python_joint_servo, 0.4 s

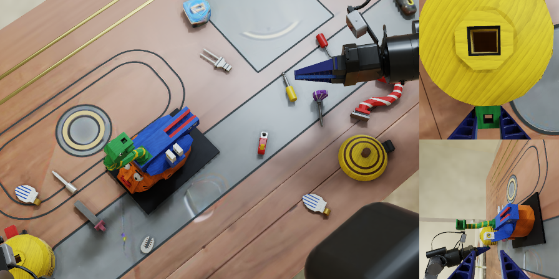R joints -1 -64 -13 -98 -139 56 -84, 423 -268 186, 62 77 -17, 2 -22 -97, 26. L joints -72 91 -72 -96 95 59 78, 432 379 45, 30 -7 -95, -22 -97 1, 22. Camera 142 183 1201, 26 -21 -94, -63 -78 0
right.servo_j([-0.014, -1.119, -0.234, -1.713, -2.423, 0.970, -1.465])
right.gripper.move(0.026)
left.servo_j([-1.254, 1.595, -1.264, -1.672, 1.663, 1.025, 1.361])
left.gripper.move(0.022)

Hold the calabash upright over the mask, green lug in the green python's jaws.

right.servo_j([-0.092, -1.059, -0.198, -1.732, -2.398, 1.026, -1.604])
right.gripper.move(0.025)
left.servo_j([-1.303, 1.665, -1.218, -1.736, 1.763, 1.093, 1.380])
left.gripper.move(0.000)
